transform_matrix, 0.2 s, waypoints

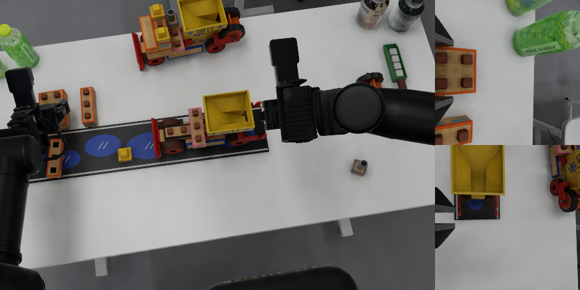R 471 -125 216, 34 -1 -94, -4 -100 0, 13. L 641 382 53, 64 1 -76, 1 -100 0, 59. Camera 140 51 1113, 30 -5 -95, -16 -99 0
right matrix: 0.940 -0.037 0.340 0.471 -0.034 -0.999 -0.014 -0.125 0.341 0.002 -0.940 0.216; gripper: 0.013
left matrix: 0.765 0.013 0.644 0.641 0.011 -1.000 0.006 0.382 0.644 0.003 -0.765 0.053; gripper: 0.059

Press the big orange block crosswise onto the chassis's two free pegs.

right matrix: 0.939 -0.036 0.341 0.471 -0.033 -0.999 -0.014 -0.125 0.342 0.002 -0.940 0.216; gripper: 0.014
left matrix: 0.764 0.013 0.645 0.645 0.012 -1.000 0.007 0.382 0.645 0.002 -0.764 0.049
